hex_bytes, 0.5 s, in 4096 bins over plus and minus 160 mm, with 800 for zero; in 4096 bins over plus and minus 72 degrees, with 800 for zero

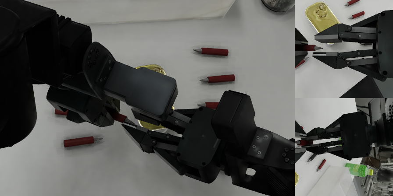R 119 750 241, -81 42 40, 44 0 90, 18. L 76 765 261, 36 93 -3, -39 13 -91, 11. Camera 856, 16 93 34, 99 -17 0

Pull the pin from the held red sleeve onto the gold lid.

8117FE8348017FE7FFFFF800800800800800800FFF
